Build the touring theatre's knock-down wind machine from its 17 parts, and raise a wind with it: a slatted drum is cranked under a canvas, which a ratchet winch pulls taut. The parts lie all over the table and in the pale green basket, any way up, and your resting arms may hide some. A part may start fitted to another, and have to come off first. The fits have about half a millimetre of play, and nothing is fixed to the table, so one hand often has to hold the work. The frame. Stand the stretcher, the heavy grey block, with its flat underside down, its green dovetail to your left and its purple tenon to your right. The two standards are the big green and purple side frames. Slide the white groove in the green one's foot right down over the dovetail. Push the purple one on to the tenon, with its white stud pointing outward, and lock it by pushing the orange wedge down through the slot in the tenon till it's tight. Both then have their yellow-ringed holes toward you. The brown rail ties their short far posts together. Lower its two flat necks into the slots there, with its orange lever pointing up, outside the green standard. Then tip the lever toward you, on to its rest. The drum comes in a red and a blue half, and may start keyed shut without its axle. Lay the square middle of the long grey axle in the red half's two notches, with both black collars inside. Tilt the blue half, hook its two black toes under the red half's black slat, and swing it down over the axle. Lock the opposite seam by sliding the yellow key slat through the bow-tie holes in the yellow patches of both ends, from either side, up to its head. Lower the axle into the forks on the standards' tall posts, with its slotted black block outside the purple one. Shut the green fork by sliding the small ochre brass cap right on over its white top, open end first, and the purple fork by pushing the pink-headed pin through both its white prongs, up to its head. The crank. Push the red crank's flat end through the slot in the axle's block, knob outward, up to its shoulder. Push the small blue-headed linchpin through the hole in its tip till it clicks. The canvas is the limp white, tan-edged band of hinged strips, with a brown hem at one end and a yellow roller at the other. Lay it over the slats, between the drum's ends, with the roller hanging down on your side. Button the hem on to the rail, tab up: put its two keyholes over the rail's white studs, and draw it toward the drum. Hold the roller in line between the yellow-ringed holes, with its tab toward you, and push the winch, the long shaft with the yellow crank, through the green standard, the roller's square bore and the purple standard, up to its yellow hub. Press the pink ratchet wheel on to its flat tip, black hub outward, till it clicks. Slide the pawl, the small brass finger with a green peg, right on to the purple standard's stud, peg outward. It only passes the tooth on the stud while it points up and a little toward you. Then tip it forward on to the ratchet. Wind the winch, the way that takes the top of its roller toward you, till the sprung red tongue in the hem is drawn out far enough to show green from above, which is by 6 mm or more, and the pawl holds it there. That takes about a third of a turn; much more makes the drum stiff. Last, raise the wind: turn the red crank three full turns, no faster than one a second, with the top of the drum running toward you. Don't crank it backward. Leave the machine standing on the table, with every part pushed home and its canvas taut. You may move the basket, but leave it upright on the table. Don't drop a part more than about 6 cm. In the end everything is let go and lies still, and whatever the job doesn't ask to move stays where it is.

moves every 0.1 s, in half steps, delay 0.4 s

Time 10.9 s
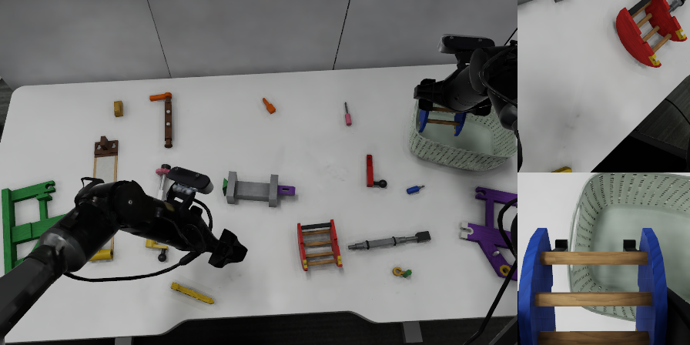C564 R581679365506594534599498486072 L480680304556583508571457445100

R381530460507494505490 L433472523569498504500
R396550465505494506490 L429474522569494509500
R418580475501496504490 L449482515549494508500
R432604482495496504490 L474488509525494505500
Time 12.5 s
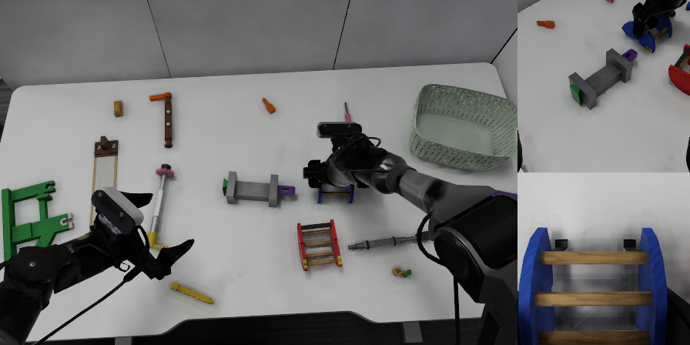C564 R539714346503596529600498497072 L462671310559560554568499427100

R495508504
R495508504
R498506501
R500506500
R502506499
R502506499
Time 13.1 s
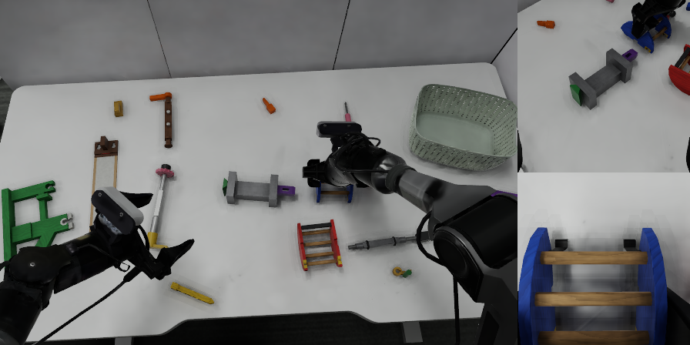C564 R539714347502595530600499497072 L462671310559560554568499427100

R500502500500500500490
R498496501
R500496500500500500514
R500498500500500500513
R500498500500500500510
R500492503
R498486504
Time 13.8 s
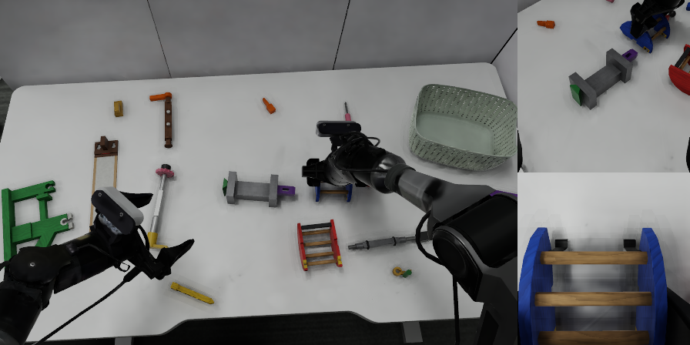C564 R538714347502595530600499497073 L462671310559560554568499427100

R498486504
R500460494
R500434484
R517426477498508501500
